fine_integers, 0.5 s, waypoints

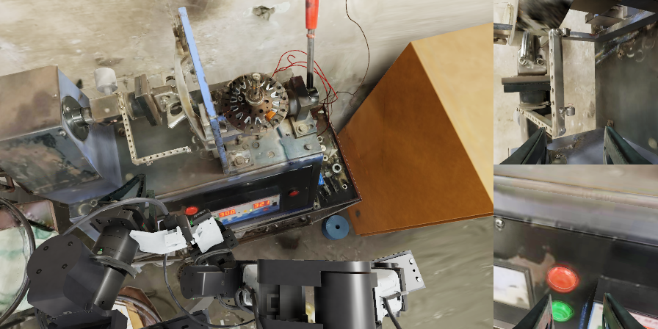R 225 100 277, 83 23 -50, 27 -96 0, 35. L 269 155 517, 82 -38 -42, -45 1 -89, 40. Camera 122 17 1015, 28 -7 -96, -26 -97 0
22499,10017,27733,-25892,-3484,-14884,3463,26950,15543,51698,-14043,18136,-13048,3962

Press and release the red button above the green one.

22382,9505,26925,-26097,-3666,-14811,3491,26934,15526,51678,-14046,18134,-13047,4044
